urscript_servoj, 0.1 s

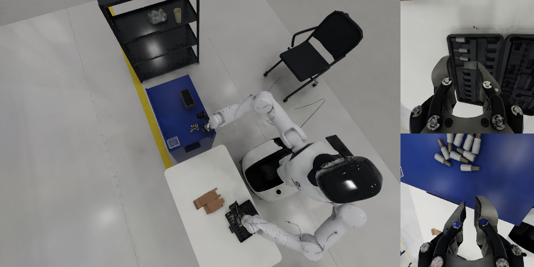R joints -108 33 70 -84 112 21 7, 397 -626 212, 36 -18 -92, -93 -8 -35, 13. L joints 15 -69 -8 -73 51 -34 -56, 500 58 94, 23 -19 -95, -97 2 -24, 31. Camera 641 -246 1531, -15 -27 -95, -88 48 0
servoj([-1.8782, 0.5833, 1.2232, -1.4730, 1.9557, 0.3722, 0.1227]) # right
rq_move(225) # right
servoj([0.2598, -1.1979, -0.1423, -1.2691, 0.8903, -0.5985, -0.9692]) # left
rq_move(185) # left

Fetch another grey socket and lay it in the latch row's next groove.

servoj([-1.9965, 0.5908, 1.3126, -1.3581, 2.0093, 0.4524, 0.1109]) # right
rq_move(226) # right
servoj([0.2493, -1.2096, -0.1295, -1.2110, 0.8924, -0.6104, -0.9974]) # left
rq_move(208) # left
